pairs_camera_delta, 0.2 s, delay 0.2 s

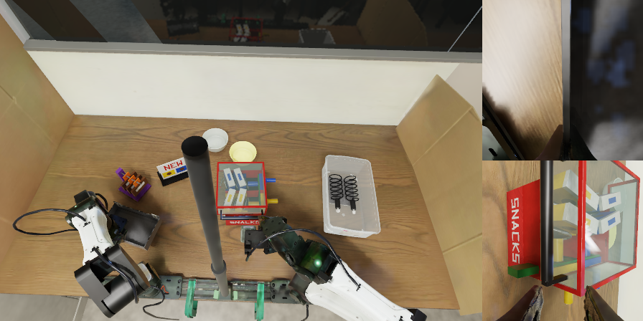R 63 193 820, -37 -21 90, 0 -97 -22, 29. L -410 271 903, -1 56 83, 31 -79 53, 3. Camera 1008, 2 -54 -84

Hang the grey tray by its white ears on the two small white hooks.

R: position x=+0 y=+0 z=+0 grip=+1 | L: position x=+74 y=-33 z=+10 rotation rx=+1.1 ry=+13.4 rz=+21.6 grip=-3
